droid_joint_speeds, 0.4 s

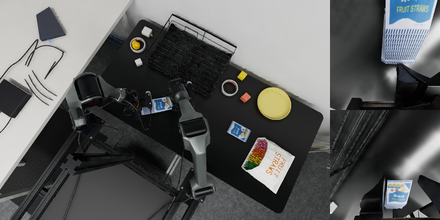R joints 43 133 -90 -1 53 94, 320 -14 49, 0 -1 -100, -78 -62 1, 84. L joints -39 112 -32 -1 9 11, 191 140 18, 5 -6 -100, -79 -61 0, 0. Camera 54 -104 1081, 18 11 -98, 48 -88 0

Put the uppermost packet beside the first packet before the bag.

[0.01, 0.01, -0.02, 0.00, 0.00, 0.01, 0.16, 0.01, 0.00, 0.00, -0.01, 0.00, 0.01, 1.00]
